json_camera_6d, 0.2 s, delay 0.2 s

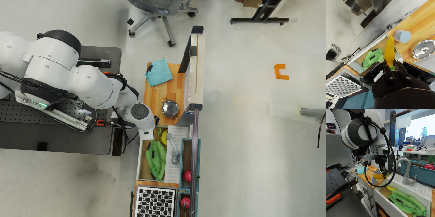R -64 120 1222, 9 32 94, 65 -74 19, 26. Camera 1318, 0 -22 -98
{"arm": {"position": [-0.064, 0.120, 1.222], "rotation": [-0.759, -0.593, 0.270, 0.645, -0.740, 0.188], "gripper": 0.026}}

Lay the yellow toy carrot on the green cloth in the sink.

{"arm": {"position": [-0.067, 0.188, 1.227], "rotation": [-0.604, -0.714, 0.353, 0.794, -0.579, 0.187], "gripper": 0.000}}
